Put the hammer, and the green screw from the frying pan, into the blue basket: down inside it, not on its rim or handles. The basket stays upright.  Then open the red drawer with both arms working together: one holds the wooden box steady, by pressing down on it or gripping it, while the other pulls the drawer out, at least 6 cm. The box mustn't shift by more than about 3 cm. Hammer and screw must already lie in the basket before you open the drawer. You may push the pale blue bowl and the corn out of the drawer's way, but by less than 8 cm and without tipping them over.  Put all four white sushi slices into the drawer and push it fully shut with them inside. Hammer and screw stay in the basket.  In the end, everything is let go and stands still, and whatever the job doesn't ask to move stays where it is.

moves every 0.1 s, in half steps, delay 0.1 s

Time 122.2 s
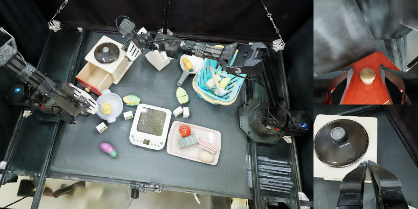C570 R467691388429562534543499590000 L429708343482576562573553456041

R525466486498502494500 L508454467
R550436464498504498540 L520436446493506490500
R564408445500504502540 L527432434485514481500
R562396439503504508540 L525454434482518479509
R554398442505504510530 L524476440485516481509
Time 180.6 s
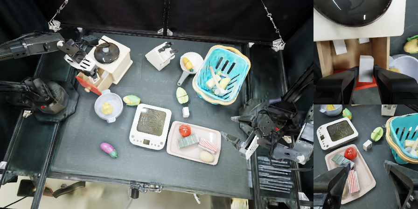C570 R568673295433551555564501577060 L439696353527596497418525551021

L493554488491498511490
L493552486491498511490
L491550487491498511490
L489544485491500513490
L489542487491500513490
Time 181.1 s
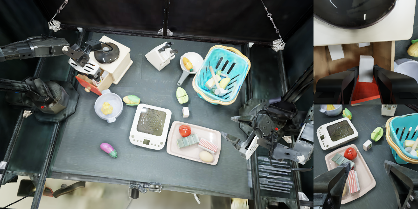C570 R568673295433551555564501577060 L440701352527596496417525551021

L489542487491498511490
L487542487491498511490
L487542487491498511490
L487540487493500511490
L485534487493500511490
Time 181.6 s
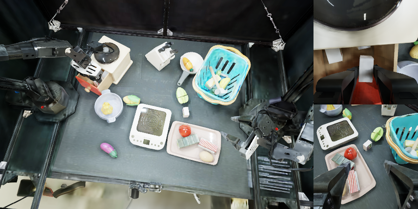C570 R568673295433551555564501577060 L441704352527596496417525550021

L483530485491500513490
L483530485491500513490
L483528487491498513490
L485526489493498511490
L483526489493498511490
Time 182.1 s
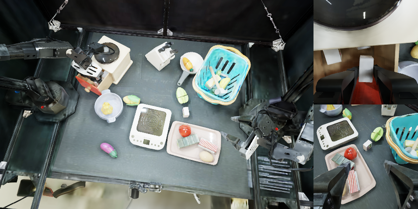C570 R568673295433551555564501577060 L441705352527596496418525551021

L485524489493498511490
L483524487491498511490
L483524489491498511490
L483526487493498511490
L483526489493498511490
L483526489493498511490
L483526489491498511490
L481526487491498511514
L483526489493498511509
L483526489493498511506
L483526489493498511500
L481526489491498513500
L483526489491498511500
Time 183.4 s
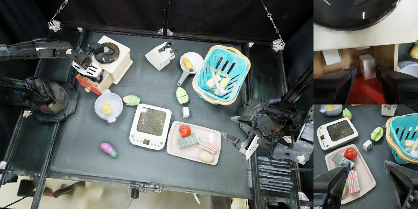C570 R568673295433551555564501577060 L441705352527596496418525551030

L475496492491496511500
L469466494493498511500
L489446493495492510521
L515440491495488510521
L545462481497486510512
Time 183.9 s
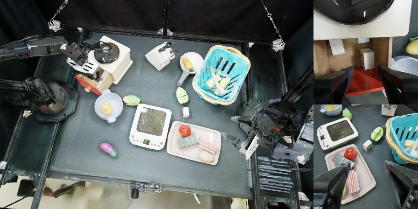C570 R568673295433551555564501577060 L441695351526597496415524548049

L562482475499486508500
L572498473499488508500
L551508482499492508500
L551510482499492510500
L559508482499488510500
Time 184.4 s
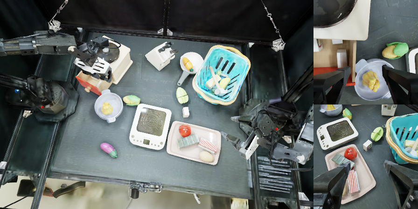C570 R568673295433551555564501577060 L454689346526596500412524540050

L572508477501486508500
L553514482501490508500
L553514484501490508500
L561516482501488508500
L572514477501486508500
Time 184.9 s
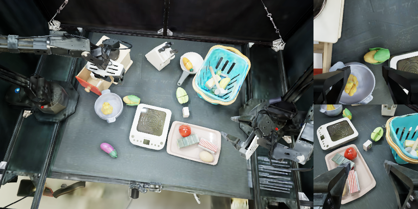C570 R568673295433551555564501577060 L468687342526596503408524532050

L553516482501492508500
L553518484501490508500
L561520480501486508500
L572520475501486508500
L551522480503492508500
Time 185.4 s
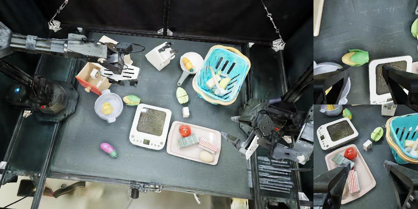C570 R568673295433551555564501577060 L483685337527596505406525523050

L553524482503490508500
L563524481501486508500
L572526477501484508500
L551524482500490506500
L551530482503490508500
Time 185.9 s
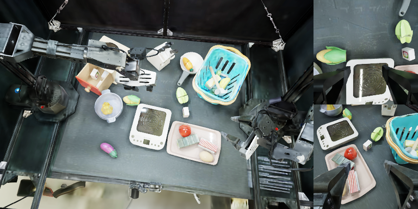C570 R568673295433551555564501577060 L497685332527596508405526516050

L561534484503486508500
L571538477501486508500
L549534482500490506500
L549538484502488506500
L559544482502486506500
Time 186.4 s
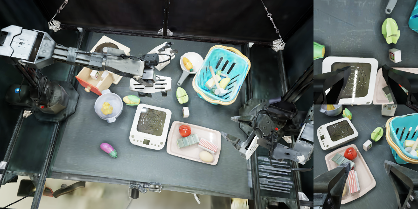C570 R568673295433551555564501577060 L510686328527596510404527507050

L569548477502486506500
L545542485501490508500
L545544487500488506500
L553550486500486506500
L557556482502486506500
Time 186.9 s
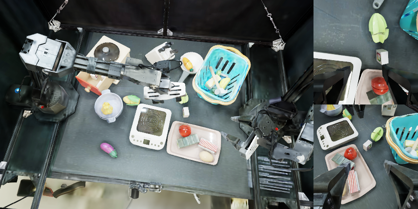C570 R568673295433551555564501577060 L524691323527596512404527498050

L539548487502490506500
L531544488502492506500
L530540494502492506500
L528538494502492506500
L522536494500492506500
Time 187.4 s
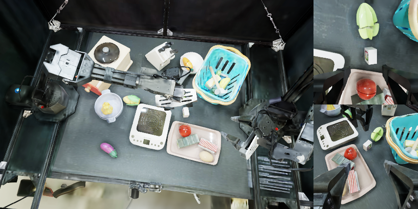C570 R568673295433551555564501577060 L533696320526595514404527493050

L516534497500494506500
L510532497500494506500
L508530499500494506500
L506530498500496506500
L506528498502496506500
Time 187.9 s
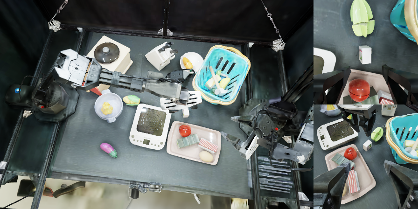C570 R568673295433551555564501577060 L537698319526596514404527490050

L506530498502496506500
L506530500502496506500
L502528500500496506500
L498524502502496506500
L496524502
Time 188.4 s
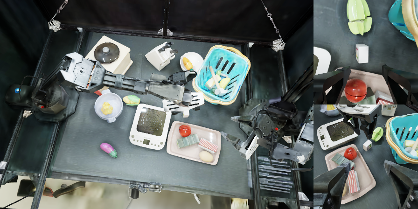C570 R568673295433551555564501577060 L539699318526596515404527489050

L494526502500498506500
L494524502
L494524502
L494524504
L494524504
L494524504502498506500
L494526504502498506500
L494518504
L494518502
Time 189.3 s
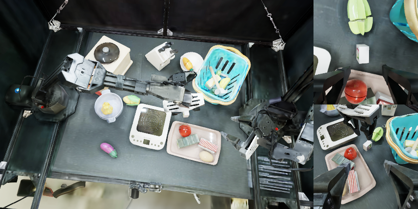C570 R568673295433551555564501577060 L539700318525596515404527489050

L494516502
L494516504
L494516504
L494516504
L494518502
L494518502
L494512504
L496510504
L496510504
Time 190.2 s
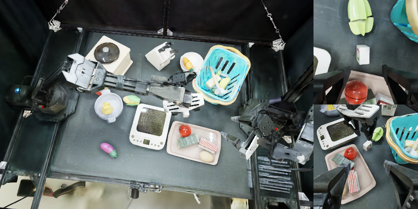C570 R568673295433551555564501577060 L538701318524596516404526488050

L494512502
L496510502
L496510500
L496508504
L496506502
L496506502
L496506500
L496506502
L496506500
L496506502
L496506502
L496508500
L496506500
L496532506500498504500
L497554508500498506500
L497560510501498508500
L499552512500498506500
L499546514
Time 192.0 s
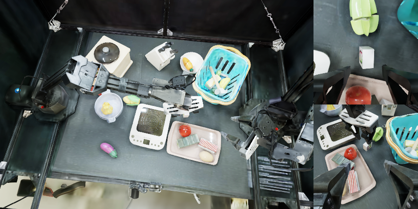C570 R568673295433551555564501577060 L538708318522596516404524489050

L501540516
L499536516
L499528518
L497526516500498504500
L497524516
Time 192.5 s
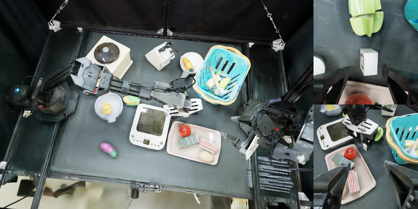C570 R568673295433551555564501577060 L539714318522596515403523489050

L497522516
L497524514
L499524514
L497520514
L497512514
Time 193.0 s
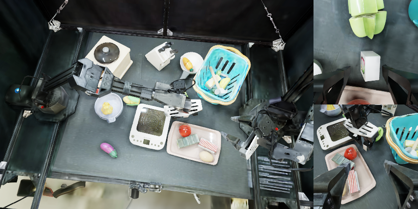C570 R568673295433551555564501577060 L539717318521597515403523489050

L497510514
L495510514
L497510514
L497508514
L495510514
L497508512
L497508514
L495508514
L497508512
L497508512
L497508514
L497508512
L497508512
L497506512
L496504506
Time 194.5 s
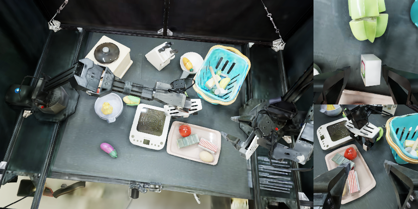C570 R568673295433551555564501577060 L539718320521597516403523488050

L496504500
L496504500
L496504502
L496504502
L496504500
L496504500
hold
L496502502
L496504502
L496504500
L496504502
L496504500
L496504502
L496504502500500502460
L496504500500500502460
L496504500500500502464
